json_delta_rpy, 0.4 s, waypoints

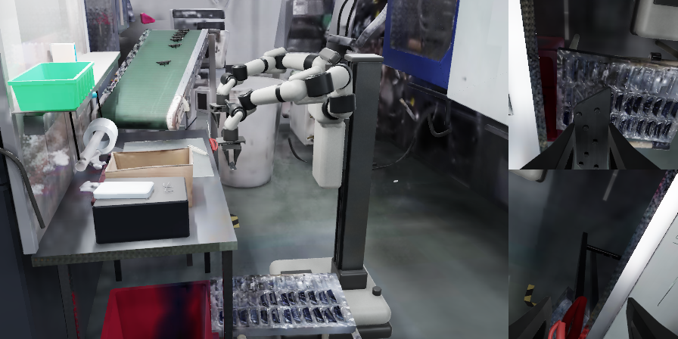R 418 -134 107, 1 0 -100, 91 41 1, 51. L 399 188 45, -1 -1 -100, -99 -11 2, 21. Camera 479 1862 628, -9 -93 -34, -100 10 0

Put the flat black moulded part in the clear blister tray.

{"right": {"position": {"x": 54.1, "y": 25.0, "z": -7.9}, "rotation": {"roll": 0.1, "pitch": 0.7, "yaw": 7.1}, "grip": 0.47}, "left": {"position": {"x": -38.7, "y": 37.5, "z": -20.0}, "rotation": {"roll": 0.0, "pitch": -0.7, "yaw": 0.3}, "grip": 0.00}}
